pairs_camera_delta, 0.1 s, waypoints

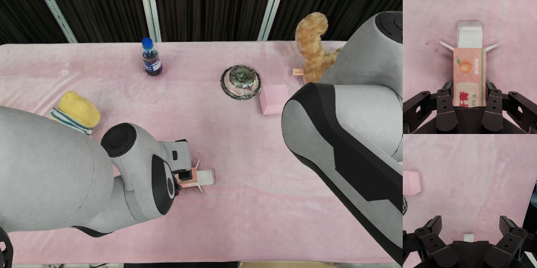R 217 10 637, -5 41 91, 13 91 -40, 85. L -70 122 814, 23 34 91, 13 92 -38, 42. Camera 832, 1 -38 -92

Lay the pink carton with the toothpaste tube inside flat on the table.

R: position x=+0 y=-2 z=+4 rotation rx=+1.2 ry=-0.6 rz=-0.1 | L: position x=-1 y=+1 z=+0 rotation rx=+0.0 ry=-0.1 rz=+0.1 grip=-1
